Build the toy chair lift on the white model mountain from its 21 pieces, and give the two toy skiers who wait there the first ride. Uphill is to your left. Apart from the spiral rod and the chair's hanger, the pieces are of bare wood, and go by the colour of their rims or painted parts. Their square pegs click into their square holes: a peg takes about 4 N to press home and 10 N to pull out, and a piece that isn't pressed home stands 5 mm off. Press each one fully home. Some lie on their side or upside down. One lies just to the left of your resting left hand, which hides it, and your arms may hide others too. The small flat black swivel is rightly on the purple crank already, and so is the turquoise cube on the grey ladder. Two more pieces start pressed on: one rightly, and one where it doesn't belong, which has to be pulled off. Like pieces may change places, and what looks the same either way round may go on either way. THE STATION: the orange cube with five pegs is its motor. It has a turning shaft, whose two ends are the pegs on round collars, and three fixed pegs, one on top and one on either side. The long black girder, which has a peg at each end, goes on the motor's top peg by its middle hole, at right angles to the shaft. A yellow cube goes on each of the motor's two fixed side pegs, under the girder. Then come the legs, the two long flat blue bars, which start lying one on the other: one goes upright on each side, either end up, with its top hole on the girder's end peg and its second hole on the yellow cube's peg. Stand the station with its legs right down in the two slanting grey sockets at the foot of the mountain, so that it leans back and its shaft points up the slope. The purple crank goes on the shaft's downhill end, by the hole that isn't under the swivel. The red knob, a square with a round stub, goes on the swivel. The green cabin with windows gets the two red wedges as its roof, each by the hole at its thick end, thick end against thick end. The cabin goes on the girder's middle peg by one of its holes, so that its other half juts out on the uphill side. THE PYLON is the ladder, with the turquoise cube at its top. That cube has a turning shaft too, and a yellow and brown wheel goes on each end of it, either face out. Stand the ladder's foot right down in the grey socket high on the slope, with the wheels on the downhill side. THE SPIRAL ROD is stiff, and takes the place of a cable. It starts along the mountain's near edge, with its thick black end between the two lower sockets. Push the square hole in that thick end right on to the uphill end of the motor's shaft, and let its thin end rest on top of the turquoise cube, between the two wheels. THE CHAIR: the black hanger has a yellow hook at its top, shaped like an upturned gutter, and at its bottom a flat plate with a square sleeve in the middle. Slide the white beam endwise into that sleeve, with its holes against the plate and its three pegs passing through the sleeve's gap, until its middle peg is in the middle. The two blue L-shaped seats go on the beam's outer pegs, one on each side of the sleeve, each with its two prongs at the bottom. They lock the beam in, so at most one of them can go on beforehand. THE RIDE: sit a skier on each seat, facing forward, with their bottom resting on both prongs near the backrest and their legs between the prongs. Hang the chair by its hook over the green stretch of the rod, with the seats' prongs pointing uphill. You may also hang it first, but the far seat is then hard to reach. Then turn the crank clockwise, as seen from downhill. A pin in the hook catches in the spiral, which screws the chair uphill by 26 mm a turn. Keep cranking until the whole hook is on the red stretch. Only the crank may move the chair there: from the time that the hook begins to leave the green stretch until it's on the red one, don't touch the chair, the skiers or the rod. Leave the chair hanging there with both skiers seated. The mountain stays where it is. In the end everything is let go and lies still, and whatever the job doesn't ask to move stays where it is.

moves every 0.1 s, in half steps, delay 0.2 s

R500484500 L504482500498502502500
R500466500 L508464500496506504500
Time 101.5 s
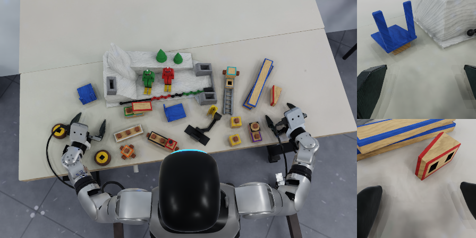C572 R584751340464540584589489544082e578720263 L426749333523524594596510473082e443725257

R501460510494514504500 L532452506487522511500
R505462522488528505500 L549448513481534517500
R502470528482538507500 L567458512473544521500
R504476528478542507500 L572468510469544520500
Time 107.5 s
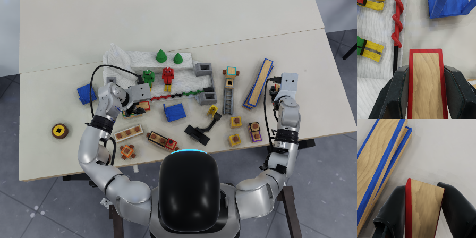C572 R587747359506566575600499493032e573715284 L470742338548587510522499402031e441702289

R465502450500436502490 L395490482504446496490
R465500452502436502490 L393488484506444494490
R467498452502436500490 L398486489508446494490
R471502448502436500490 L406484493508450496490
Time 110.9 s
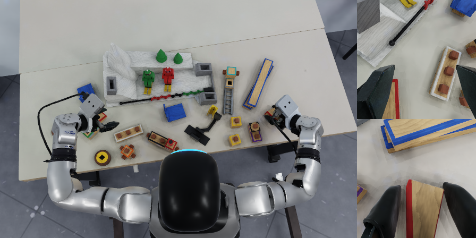C572 R577751338448566554572500569044e583710271 L447734327561568541568482429065e428696265

R511464487 L505484478527484483500
R517440481 L488490461529478490500
R519422483 L475498445528472494500
R494422498502514504500 L458508424526466501500
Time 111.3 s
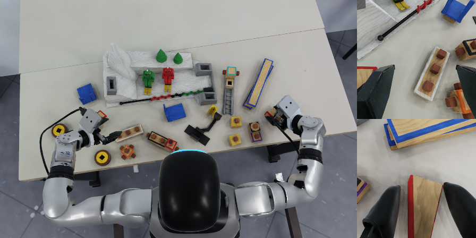C572 R578749336449568553572500570045e585708270 L448736319563557553572480434065e428695253

R469424514500526504500 L449518413525466511500
R449438525498534504500 L449526411517470517500
R446450527496538502500 L455532413511474519500
R442466529496540502500 L464532424507480518500
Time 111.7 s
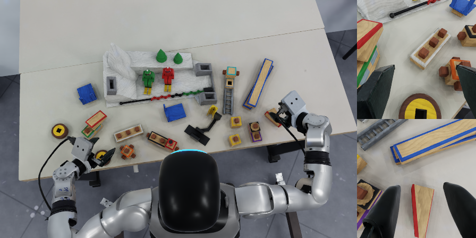C572 R577737337453567557577500563045e587704267 L441739305550548572585486450065e433699234

R440478527494542502500 L470534428503484516500
R445494523492542500500 L480524453499492510500
R449506519490540497500 L492516472496496504500
R465514512490532495500 L501510484
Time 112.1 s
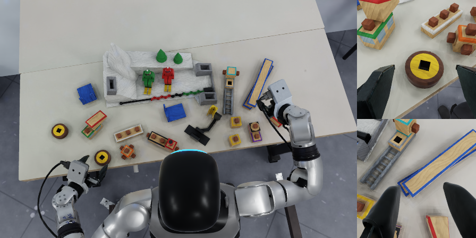C572 R566730343467567566590501544045e584707274 L434743293536548580592498460065e440701224

R478514507490524495500 L501510486
R486512505492520496500 L503508488
R474512509494516502500 L503508488
R463518512496518502500 L503506490
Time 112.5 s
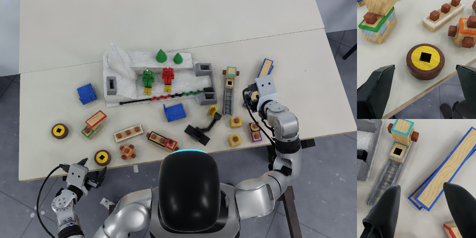C572 R559731347482570569597499526045e575714284 L434744292535549580592499461065e441702223

R459520514496520500500 L502504494
R445534521496528500500
R438542529496534500500
R440550529496536500500
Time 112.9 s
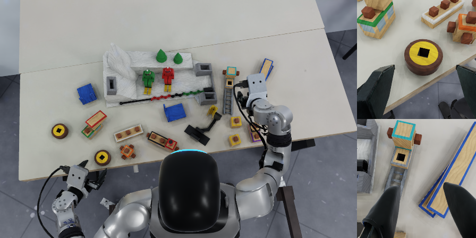C572 R554734350491571570599500513045e568717288 L434745291534550580592498461065e442701222

R458550530496534494500e456514508
R477532519498520494500e484504503
R485512511502508496500
R490498503
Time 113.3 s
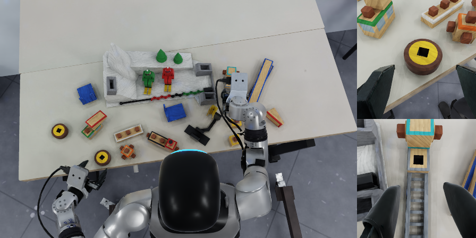C572 R545743354504573568600501493045e557722290 L434745290534550579592498461065e442701222

R492496502
R494498502
R494498502
R494498500
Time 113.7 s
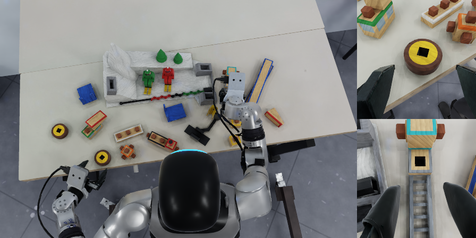C572 R544744355506573568600500490045e556722290 L434745290534550579592498461065e442701222

R496498500
R496498500
hold
hold
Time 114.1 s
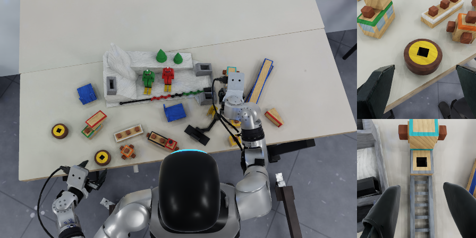C572 R544743355506572569600500491045e556721290 L434745290534550579592498461065e442701223

hold
R503510514 L505512514500500502500
R507518524500502502500 L509522525
R511518525 L509520523
R509518523 L507520518498502502500
R507516520 L503518516
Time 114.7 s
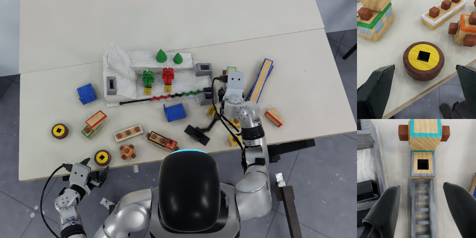C572 R544745357506573568600500491045e557721291 L435747293534549580592499461065e441703224

R507514520 L505518518
R507510518502502500500 L503516514
R507506514 L501512510
R507506514 L501510510
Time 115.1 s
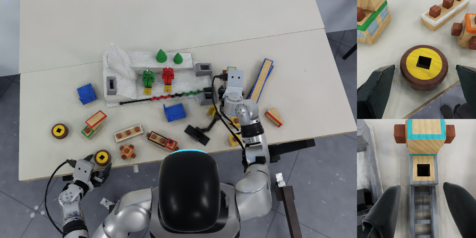C572 R544749360506573568600501491045e557720292 L437749296535549580592499460065e441706226

R505506514 L501510512
R505506516 L503510514
R505506514 L503510512
R505502510 L502508506
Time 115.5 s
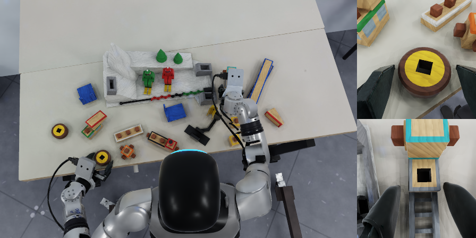C572 R544751362506573568600501491045e557719293 L437751298535550580592499461065e440707227

R506498506 L498504504
R506494504 L498502502
R506494504
R504494504502502500472 L498500502500500502473
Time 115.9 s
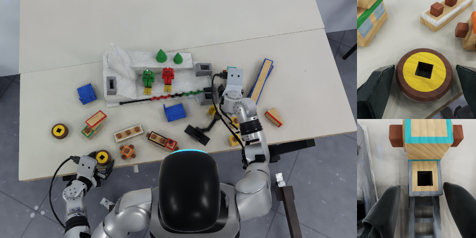C572 R545752362506573568600501490045e557719293 L438752299535550579592499461065e440708228

R504494504502502500472 L498500502500500502473
R504494504502502500483 L498500502500500502483
R502494504502502500487 L498500502500500500487
R502496504502502500487 L500500502500500500487
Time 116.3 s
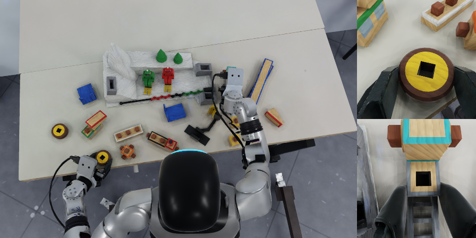C572 R545752362506573568600501490031e557719293 L438752299534550579592499461051e440708228

R502498502502500500487 L500500502500500500487
hold
hold
hold
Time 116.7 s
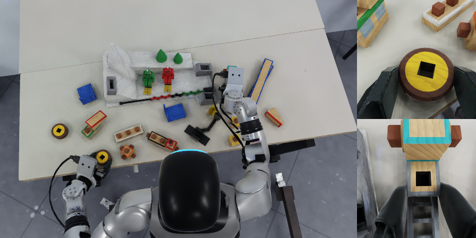C572 R545751363507572569599501490031e557718293 L438752299534550579592499461051e440708228

hold
R500480500
R498462500
R488438493506490492490
R475426487515480487490
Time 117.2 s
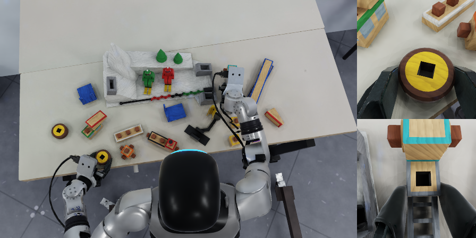C572 R545749363507572569599500490031e557718294 L438752299534550579592499461051e440708228

R463426480525466477490
R457436474532460472490
R451448471534456466490 L500482500
R445452471534456466490 L500466500
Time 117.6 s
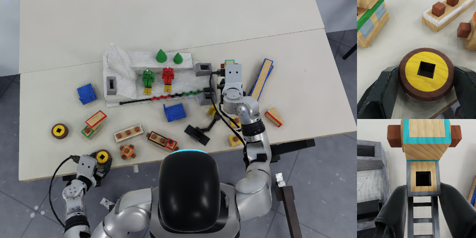C572 R542737362505563578600491501031e559718294 L438752299534550579592500461051e440707228

R449456473534458466490 L489442511502504494490
R449460473536458466490 L478424529505508488490
R449466473536458466490 L473412557503520474490
R449472473536458468490 L468408576502528466490
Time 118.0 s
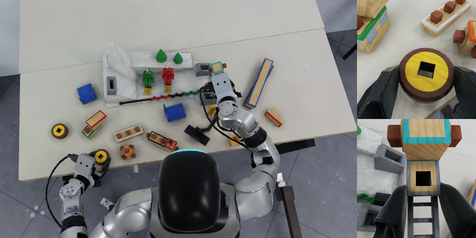C572 R534728357494546589592469523031e564717291 L437747300537551578591498458051e438704229

R449478473536458468490 L489404588502536464490
R451480473536458468490 L512408581498540466490
R451486473536458468490 L541420564495542474490
R451488473536458468490 L551430553493542484490
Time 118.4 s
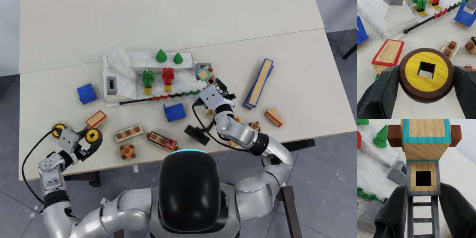C572 R526723353478529593576445535031e571713289 L435730314560542568578485440051e430701244

R451490473538458468490 L564444535492540494490
R451492473538458468490 L571450530492538500490
R451496473538458470490 L583460522494536508490
R453502473538458468490 L595464521495538516490
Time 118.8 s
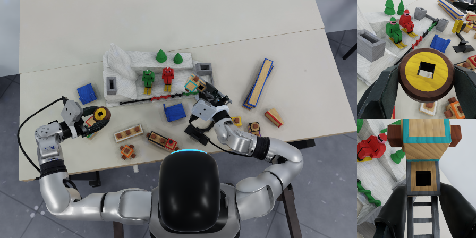C572 R518721348458517589553425539031e575708289 L446716325579536549558480421051e428696261

R457510474538458468490 L609470516497536526490
R457512474538458466490 L621474515498534532490
R461518476536462470490 L629486513500528540490
R465522480531466474490 L633492513504524542490
